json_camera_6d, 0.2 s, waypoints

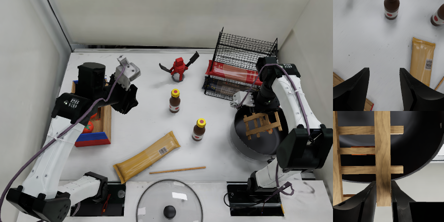R 402 -1 895, 12 47 87, 0 -88 48, 18. L -120 -43 778, 59 -21 78, 69 63 -35, 40. Camera 951, 1 -49 -87
{"right": {"position": [0.402, -0.001, 0.895], "rotation": [-0.992, 0.056, 0.110, 0.004, -0.879, 0.476], "gripper": 0.018}, "left": {"position": [-0.120, -0.043, 0.778], "rotation": [0.422, -0.746, -0.514, 0.689, 0.633, -0.353], "gripper": 0.040}}

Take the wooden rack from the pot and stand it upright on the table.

{"right": {"position": [0.402, -0.002, 0.884], "rotation": [-0.992, 0.062, 0.112, 0.000, -0.873, 0.487], "gripper": 0.000}, "left": {"position": [-0.120, -0.043, 0.778], "rotation": [0.423, -0.746, -0.514, 0.689, 0.633, -0.353], "gripper": 0.040}}
